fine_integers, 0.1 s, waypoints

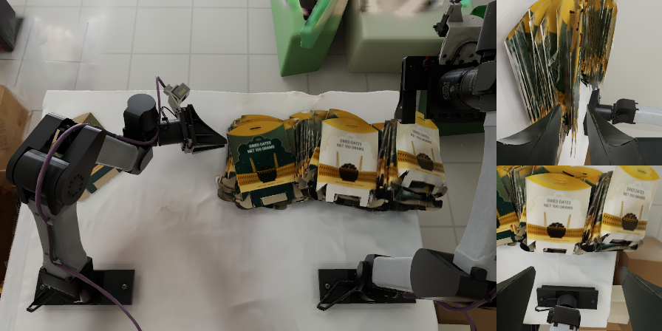R 274 -346 325, 49 2 -87, 3 -100 -1, 87. L 331 19 70, 24 -95 -21, -10 -24 97, 25. Camera -32 -33 898, 34 -2 -94, 0 -100 2
27363,-34617,32519,-30218,-449,-7903,8700,33142,1938,7037,17921,808,2842,2453

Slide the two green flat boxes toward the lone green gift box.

27355,-34615,32527,-30218,-450,-7906,8700,33451,504,6822,18009,878,2900,2478
